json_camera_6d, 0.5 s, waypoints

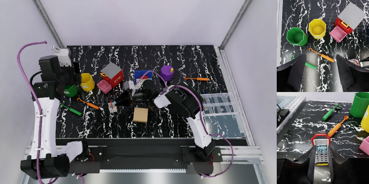R -118 56 961, -98 17 -9, -20 -84 50, 19. L -306 -74 816, 1 -41 91, 100 -1 -1, 61. Camera 952, -1 -51 -86
{"right": {"position": [-0.118, 0.056, 0.961], "rotation": [-0.005, -0.507, -0.862, -0.196, -0.845, 0.498], "gripper": 0.019}, "left": {"position": [-0.306, -0.074, 0.816], "rotation": [-0.011, -0.913, -0.407, 1.000, -0.005, -0.014], "gripper": 0.061}}

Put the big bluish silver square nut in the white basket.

{"right": {"position": [-0.127, 0.060, 0.965], "rotation": [-0.021, -0.513, -0.858, -0.188, -0.841, 0.507], "gripper": 0.000}, "left": {"position": [-0.306, -0.073, 0.816], "rotation": [-0.009, -0.914, -0.405, 1.000, -0.004, -0.014], "gripper": 0.062}}
